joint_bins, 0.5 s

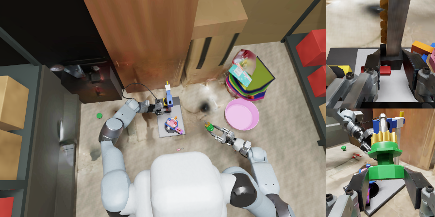R joints -101 52 42 90 35 26 -55, 317 -272 287, 66 73 -18, 74 -67 0, 42. L joints 6 -76 89 -29 -72 -30 50, 520 -38 132, 1 -86 -52, -100 -2 2, 26. Camera 51 38 1493, 34 -2 -94, -11 -99 -1

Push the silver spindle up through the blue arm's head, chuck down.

183 167 104 90 86 159 107 70 128 128 128 128 128 128 128 30
